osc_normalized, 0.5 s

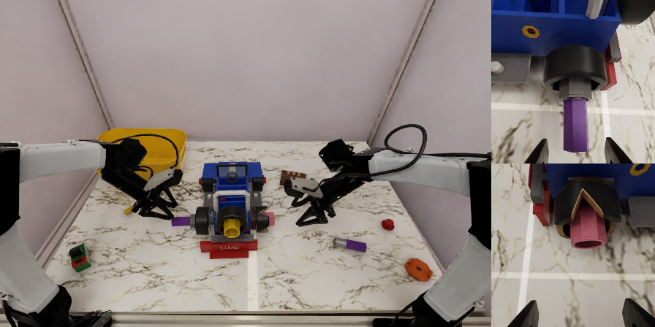R 270 -153 98, -5 67 -75, 100 3 -3, 66. L 275 206 102, -10 -71 -70, -98 -4 18, 47. Camera -161 -1 647, 76 0 -65, 0 -100 1

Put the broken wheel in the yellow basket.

[0.010, 0.087, -0.048, 0.015, 0.006, 0.008, -0.41, 0.000, 0.000, 0.000, 0.000, 0.000, 0.000, -0.02]
